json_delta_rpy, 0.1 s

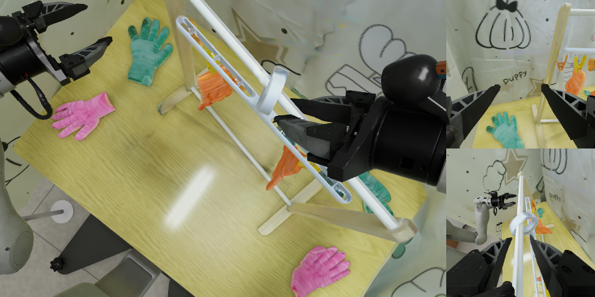R 497 -59 437, -16 79 -59, 86 -19 -48, 41. L 464 305 309, 93 -25 -26, -25 -97 3, 82. Camera 382 -48 783, 9 7 -99, 60 -80 -1

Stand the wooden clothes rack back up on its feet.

{"right": {"position": {"x": 2.9, "y": -5.0, "z": 6.9}, "rotation": {"roll": 1.6, "pitch": -0.2, "yaw": -1.0}, "grip": 0.51}}
